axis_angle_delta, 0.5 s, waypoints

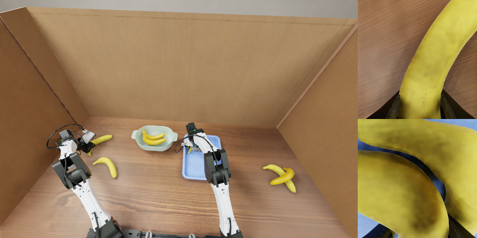R 528 -146 27, 32 -29 -90, 92 -11 37, 42. L 492 607 23, 60 -6 -79, -31 -93 -17, 33. Camera -49 -19 901, 69 3 -72, 6 -100 2

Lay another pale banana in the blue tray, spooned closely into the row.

right position: 0.1 0.1 4.0; rotation: 0.51 -0.86 -0.03 1.3; gripper: 4.1
left position: -1.4 -2.8 6.8; rotation: 0.22 -0.14 -0.96 1.9; gripper: 0.0
